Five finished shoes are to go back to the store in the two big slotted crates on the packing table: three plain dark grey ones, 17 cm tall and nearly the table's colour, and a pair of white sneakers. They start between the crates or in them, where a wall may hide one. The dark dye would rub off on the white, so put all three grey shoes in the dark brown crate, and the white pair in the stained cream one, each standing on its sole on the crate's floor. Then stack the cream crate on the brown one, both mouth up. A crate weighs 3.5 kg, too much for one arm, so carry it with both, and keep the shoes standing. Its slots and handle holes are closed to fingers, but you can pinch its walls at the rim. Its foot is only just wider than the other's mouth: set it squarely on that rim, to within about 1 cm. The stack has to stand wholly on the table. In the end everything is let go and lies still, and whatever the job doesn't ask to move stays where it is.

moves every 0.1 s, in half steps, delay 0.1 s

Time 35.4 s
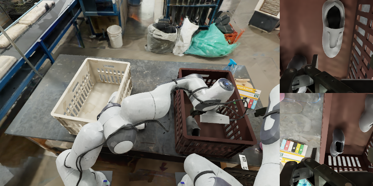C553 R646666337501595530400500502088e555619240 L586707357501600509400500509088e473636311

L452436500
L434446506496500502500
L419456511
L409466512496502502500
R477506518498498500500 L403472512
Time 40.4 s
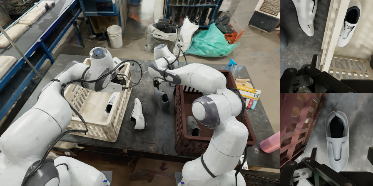C553 R540722428516598489405513471088e574628327 L456677395501596529400500502088e416610262

R493524513501498492500
R493520511501498494500
R493518511501498494500
R495514510501498494500
R497512510501498494500
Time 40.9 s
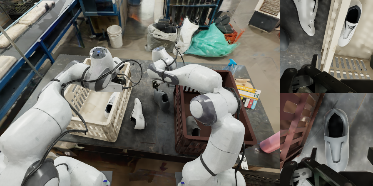C553 R538728429517598487406513470088e573631331 L457676395501595530400501502088e416610262

R497512510501498494500
R497512508501498494500
R497506508503498494500
R499500506503500494500
R499496506503500494500
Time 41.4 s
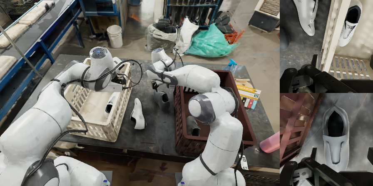C553 R538731430518597486406513469088e572633333 L457676395501596530400501502088e416610262

R499492506504500496500
R499492506504500496500
R500494504504500496500
R500494502504500496500
hold
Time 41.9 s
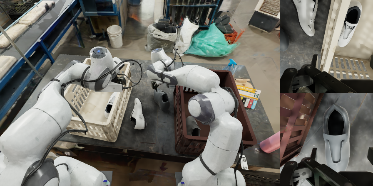C553 R538731430519597487406514469088e572634333 L456676395501596529400500502088e416610263

hold
hold
hold
hold
hold
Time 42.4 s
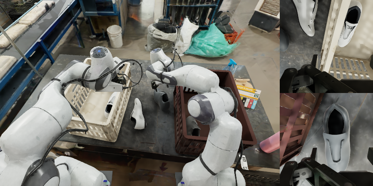C553 R538731430520597488406515470088e572634333 L457677396501596529400500502088e416610263

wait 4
R506522495500496500500
R507546491
R513574489
R515596489
R513602489
R511600491
R506584495
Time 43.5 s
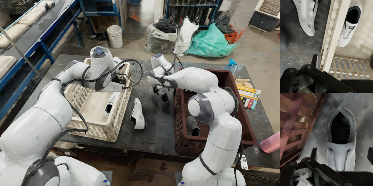C553 R541741428521597488407516468088e572634333 L457677396501596529400500502088e416610263

R502568498
R498550500
R496540502
R494528503
R492524505
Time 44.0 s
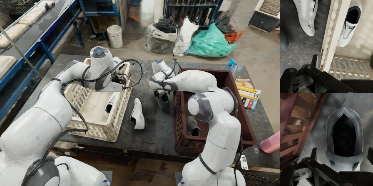C553 R543750427521597487407516468088e573636335 L457677396501596529400500502088e416610263

R492520505
R492520505
R492520505502498502460
R492520505502498502460
R492518503502500502460
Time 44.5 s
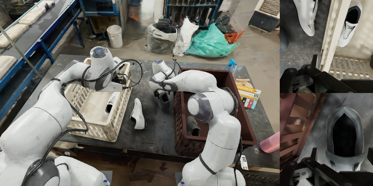C553 R543751427521597488407516467073e573636335 L457677396501596529400500502088e416610263

R494514501500500502460
R498512502500500502460
R500512502500500502460
R500512502500500502460
R500512502
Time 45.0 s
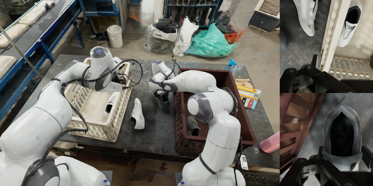C553 R542751427521597488407516467068e573636335 L457677396501596529400500502088e416610263

R500512502
R500512502
R500512502
R500500502
R500488502
R500458502
R500428502
R500426502
R502400500500504502460
R501382492498506502460
R499370488496506502460
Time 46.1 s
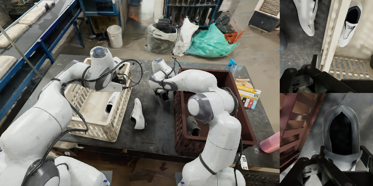C553 R542746429521597490407517468063e573635334 L457677396501596529400500502088e416610263

R495358484496506504460
R490354483494506505460
R490358483495504506490
R490360483495504506490
R488360483495504506490
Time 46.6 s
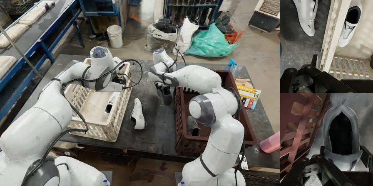C553 R543728430522597490405519474063e572630329 L457677396501596529400500502088e416610263

R488364481495502506490
R486362481495502508490 L519516506500500502500
R484362481495502508490 L539534515498498504500
R482364481495500508490 L556550521
R480362482495500508490 L565566532497498508500
